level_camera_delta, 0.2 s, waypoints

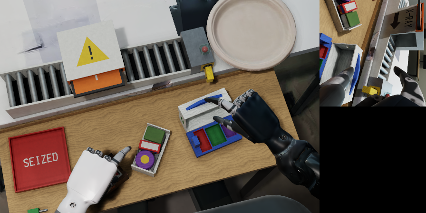R 113 1042 338, -81 47 35, -34 -86 37, 58, tips -17 73 179, -18 148 188, -23 86 125, -40 84 125, -57 84 117. L -83 1068 227, 54 74 40, 38 -64 67, 74, tips 21 78 170, 21 169 174, 26 105 118, 46 107 114, 62 108 107. Camera 1121, 0 95 32, 100 0 0

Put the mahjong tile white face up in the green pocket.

R500500500500500500497t500500500i500500500 L508502504510513514496t500500500
